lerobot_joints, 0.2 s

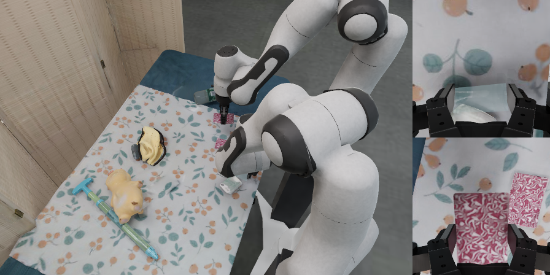R joints -15 -3 13 -156 2 152 117, 399 -270 111, -1 1 -100, -24 97 1, 53. L joints -33 16 -14 -150 14 165 -10, 268 -76 26, -1 0 -100, -100 10 1, 53. Camera 220 535 1068, 18 -57 -80, -95 -30 0
{"right_j1.pos": -14.9, "right_j2.pos": -3.4, "right_j3.pos": 12.6, "right_j4.pos": -156.0, "right_j5.pos": 2.0, "right_j6.pos": 152.3, "right_j7.pos": 116.9, "right_grip.pos": 62, "left_j1.pos": -33.5, "left_j2.pos": 16.2, "left_j3.pos": -13.7, "left_j4.pos": -150.4, "left_j5.pos": 13.8, "left_j6.pos": 165.4, "left_j7.pos": -9.9, "left_grip.pos": 63}

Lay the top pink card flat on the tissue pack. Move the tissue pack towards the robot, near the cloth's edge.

{"right_j1.pos": -14.9, "right_j2.pos": -3.4, "right_j3.pos": 12.6, "right_j4.pos": -156.0, "right_j5.pos": 2.0, "right_j6.pos": 152.3, "right_j7.pos": 116.9, "right_grip.pos": 50, "left_j1.pos": -34.4, "left_j2.pos": 17.4, "left_j3.pos": -12.9, "left_j4.pos": -149.4, "left_j5.pos": 14.8, "left_j6.pos": 165.9, "left_j7.pos": -11.2, "left_grip.pos": 51}
